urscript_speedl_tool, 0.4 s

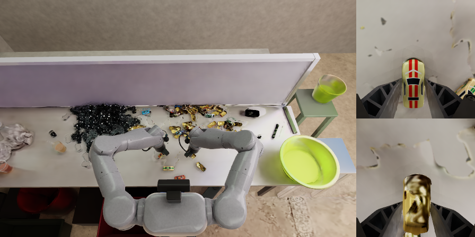R 69 1284 512, -10 99 0, 71 8 70, 30. L -122 1289 521, 11 99 0, 71 -8 -70, 28. Camera 1333, -1 85 52, 100 1 0

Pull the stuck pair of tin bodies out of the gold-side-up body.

speedl(in_tool([-0.001, 0.003, 0.016, -0.10, -0.09, 0.00]), a=5) # right
rq_move(255) # right
speedl(in_tool([-0.004, -0.006, 0.020, 0.08, -0.09, -0.01]), a=5) # left
rq_move(255) # left
